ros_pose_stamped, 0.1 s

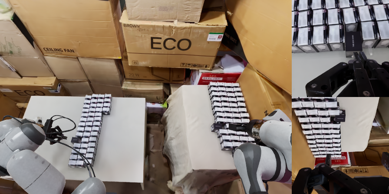R 347 -363 588, 46 0 -89, 0 100 0, 88. L 404 619 95, 0 -67 -74, -100 7 -6, 6. Camera 27 41 1381, 49 2 -87, 4 -100 0
right_pose: {position: {x: 0.3466, y: -0.3632, z: 0.5879}, orientation: {x: -0.003, y: 0.971, z: -0.001, w: 0.238}}
right_gripper: {position: 0.0876}
left_pose: {position: {x: 0.4036, y: 0.6194, z: 0.0949}, orientation: {x: 0.630, y: -0.689, z: 0.264, w: 0.242}}
left_gripper: {position: 0.0056}

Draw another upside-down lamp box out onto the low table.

left_pose: {position: {x: 0.4036, y: 0.6257, z: 0.0870}, orientation: {x: 0.656, y: -0.656, z: 0.265, w: 0.264}}
left_gripper: {position: 0.0057}
